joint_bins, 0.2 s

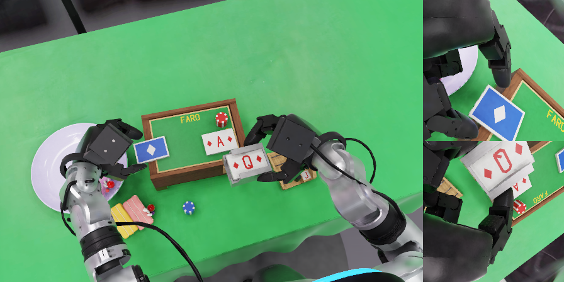R joints -9 -37 15 -43 -10 63 18, 261 -91 167, 2 71 -71, 100 -4 -1, 53, tips 12 47 133, 11 111 128, -32 41 64. L joints -34 14 14 39 37 0 -31, 377 100 101, -11 -76 -64, -99 13 1, 54, tips 1 -52 124, 1 -116 133, -39 -44 57. Camera 72 59 771, 38 -13 -92, -34 -94 0

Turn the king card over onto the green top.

128 128 128 128 128 128 128 95 128 128 128 128 128 128 128 128 128 140 121 129 109 131 140 136 168 128 128 128 128 128 128 128 128 128
